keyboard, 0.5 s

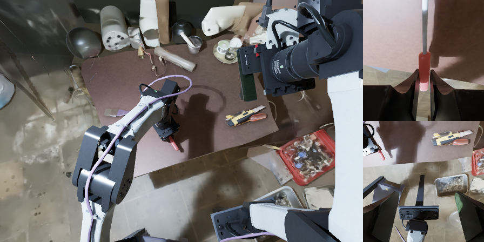R 181 394 238, -11 88 45, 98 1 22, 87. L -45 740 234, 0 100 1, 84 0 55, 16. Camera 800, 0 93 38, 100 0 0

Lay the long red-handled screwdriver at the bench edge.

L> a2 f19 e9 x16
